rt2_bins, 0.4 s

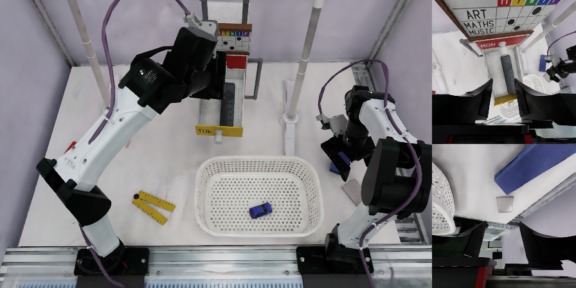R 234 -386 101, -10 -11 -99, 46 -89 5, 80. L 340 20 355, 74 -31 -59, -28 -95 15, 50. Camera -175 0 944, 51 2 -86, 0 -100 -2

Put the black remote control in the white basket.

0 130 122 120 126 134 129 25 124 116 124 129 134 140 111
